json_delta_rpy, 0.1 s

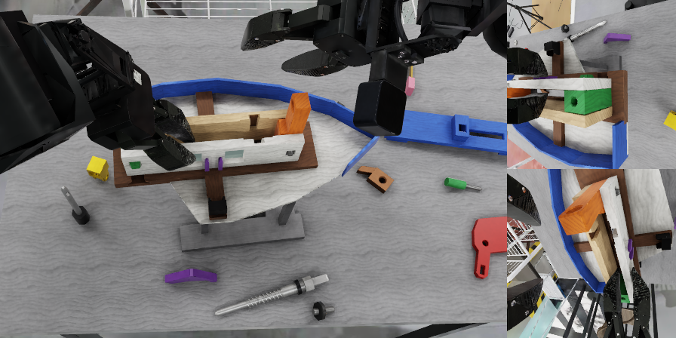R 565 -84 289, 27 61 -74, -2 78 63, 73. L 462 17 233, 5 -49 -87, 100 7 2, 21. Camera 153 3 867, 40 -10 -91, -6 -99 8

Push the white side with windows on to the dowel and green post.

{"left": {"position": {"x": -0.3, "y": 3.1, "z": 5.6}}}
